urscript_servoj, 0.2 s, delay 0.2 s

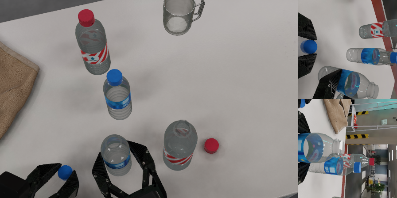R joints -1 -26 61 -110 -20 3 -52, 391 15 80, 95 18 -26, 19 -98 0, 53. L joints -15 68 -55 -127 54 18 18, 378 120 56, 61 -51 -61, -65 -76 -1, 30. Camera 154 7 824, 40 -11 -91, -26 -96 0
servoj([-0.0246, -0.4528, 1.0583, -1.9153, -0.3462, 0.0580, -0.9020]) # right
rq_move(112) # right
servoj([-0.2600, 1.1936, -0.9629, -2.2211, 0.9406, 0.3109, 0.3133]) # left
rq_move(175) # left

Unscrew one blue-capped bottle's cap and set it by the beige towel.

rq_move(137) # right
servoj([-0.2571, 1.1085, -0.9930, -2.1485, 0.8909, 0.3139, 0.3089]) # left
rq_move(206) # left
